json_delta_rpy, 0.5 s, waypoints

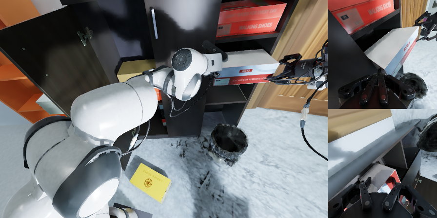R 767 -344 779, 63 58 -51, -74 26 -62, 73. L 702 -49 814, 76 -33 -56, -56 -77 -31, 0. Camera 48 2 1218, 64 25 -73, 24 -96 -12

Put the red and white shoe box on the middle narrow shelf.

{"right": {"position": {"x": 35.1, "y": 41.6, "z": 8.0}, "rotation": {"roll": 0.7, "pitch": 0.5, "yaw": 2.6}}, "left": {"position": {"x": 32.4, "y": -31.2, "z": 6.0}, "rotation": {"roll": -0.6, "pitch": -1.7, "yaw": -2.6}}}
